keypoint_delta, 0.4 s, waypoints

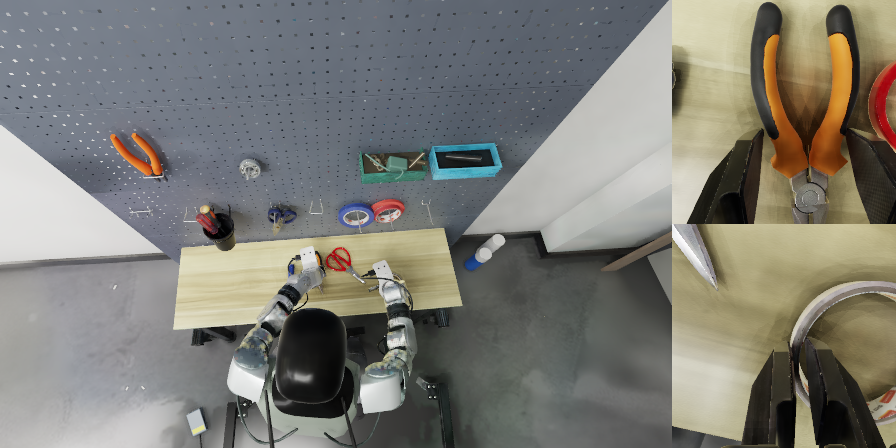R 174 1163 265, -8 96 28, 93 -2 36, 6. L -51 1162 327, 3 92 39, 96 -13 25, 43. Camera 1183, 1 92 39, 100 -2 0

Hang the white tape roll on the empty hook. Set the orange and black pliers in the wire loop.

R508466491500493522490494515 L502490497488498503513496510
